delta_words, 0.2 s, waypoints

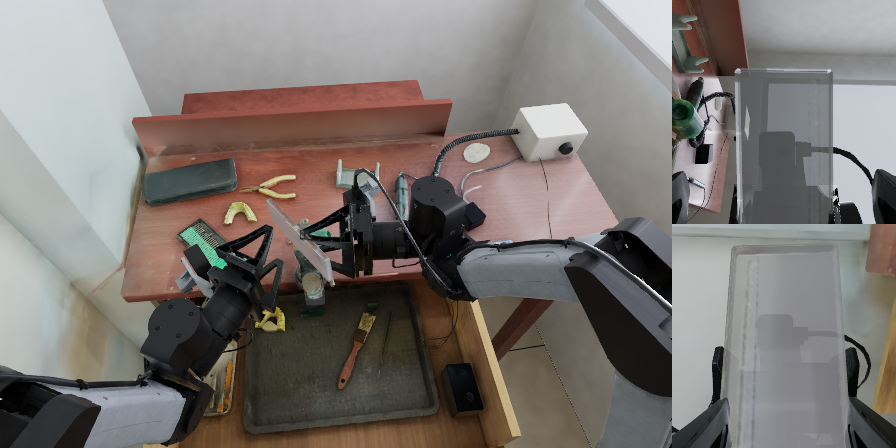R -35 535 355, -100 6 -2, 6 100 3, 58. L -98 540 346, 47 -3 88, -5 -100 -1, 90. Camera 727, 0 81 59, 100 0 0

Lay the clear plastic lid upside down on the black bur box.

R close 11 L right 10 up 2 away 7 cw 1 close 1
